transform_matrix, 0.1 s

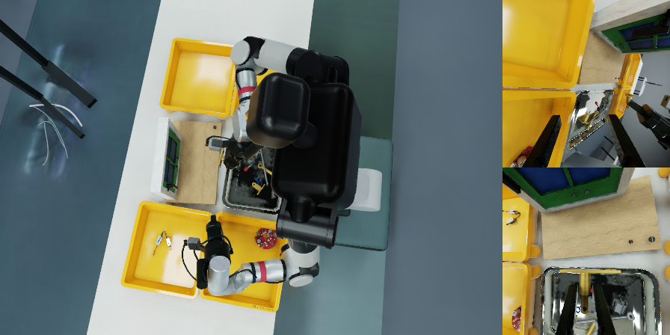R 261 -11 155, 37 20 -91, -3 -97 -22, 16. L 269 247 144, 23 -67 -71, 24 -67 70, 63. Camera 127 276 1457, 3 -20 -98, -99 -14 0
right matrix: 0.929 -0.031 0.368 0.261 -0.110 -0.974 0.196 -0.011 0.352 -0.222 -0.909 0.155; gripper: 0.016
left matrix: 0.944 0.237 0.232 0.269 0.331 -0.669 -0.665 0.247 -0.002 0.704 -0.710 0.144; gripper: 0.063

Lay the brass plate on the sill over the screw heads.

right matrix: 0.927 -0.114 0.358 0.283 -0.183 -0.969 0.166 -0.008 0.328 -0.219 -0.919 0.150; gripper: 0.000
left matrix: 0.944 0.236 0.232 0.269 0.331 -0.669 -0.665 0.247 -0.002 0.704 -0.710 0.144
